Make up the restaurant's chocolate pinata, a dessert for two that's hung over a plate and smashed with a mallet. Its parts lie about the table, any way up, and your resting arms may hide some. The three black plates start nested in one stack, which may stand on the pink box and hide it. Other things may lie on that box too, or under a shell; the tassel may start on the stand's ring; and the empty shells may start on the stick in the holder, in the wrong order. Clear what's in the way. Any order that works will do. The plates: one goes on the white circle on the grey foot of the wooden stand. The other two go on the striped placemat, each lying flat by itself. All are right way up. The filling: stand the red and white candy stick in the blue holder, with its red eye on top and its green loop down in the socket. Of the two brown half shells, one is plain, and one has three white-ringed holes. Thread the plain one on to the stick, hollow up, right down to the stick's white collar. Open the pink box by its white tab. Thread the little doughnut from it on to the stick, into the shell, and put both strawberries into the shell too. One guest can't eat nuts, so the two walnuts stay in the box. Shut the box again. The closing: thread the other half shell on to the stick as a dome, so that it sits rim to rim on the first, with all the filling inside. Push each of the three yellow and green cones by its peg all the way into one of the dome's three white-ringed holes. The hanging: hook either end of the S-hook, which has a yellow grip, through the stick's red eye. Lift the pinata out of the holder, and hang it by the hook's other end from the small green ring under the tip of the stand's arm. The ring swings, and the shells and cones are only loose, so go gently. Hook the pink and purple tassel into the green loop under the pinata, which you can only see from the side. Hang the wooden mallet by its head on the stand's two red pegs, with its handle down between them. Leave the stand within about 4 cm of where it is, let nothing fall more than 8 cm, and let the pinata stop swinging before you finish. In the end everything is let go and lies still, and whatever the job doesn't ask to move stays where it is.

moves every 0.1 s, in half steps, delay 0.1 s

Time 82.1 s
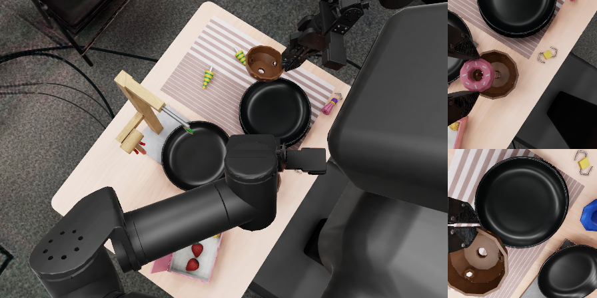C578 R540727356462591482407464511005e636621358 L523716282513599499497499400045e457622235

L503516498
L504514499
L504514499
L504516499
L504510499
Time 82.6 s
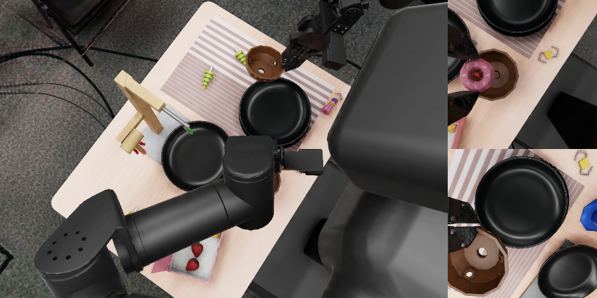C578 R540727356462591482407464511005e636621358 L523720282514599499498499400045e458624234

L504504499
L504500502
L504500502
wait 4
L503530500
L503560500
L501574494
